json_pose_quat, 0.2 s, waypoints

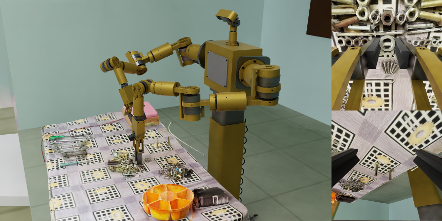R 432 -139 102, -28 34 -90, -77 -63 0, 89. L 519 124 14, 3 -1 -100, 2 -100 1, 25. Camera 932 1680 867, -32 -88 -34, -94 34 0
{"right": {"position": [0.432, -0.139, 0.102], "rotation": [0.097, -0.880, 0.417, 0.203], "gripper": 0.089}, "left": {"position": [0.519, 0.124, 0.014], "rotation": [0.003, 1.000, 0.011, 0.014], "gripper": 0.025}}

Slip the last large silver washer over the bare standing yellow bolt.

{"right": {"position": [0.432, -0.140, 0.101], "rotation": [0.098, -0.880, 0.417, 0.204], "gripper": 0.091}, "left": {"position": [0.516, 0.120, 0.035], "rotation": [0.002, 1.000, 0.014, 0.015], "gripper": 0.000}}
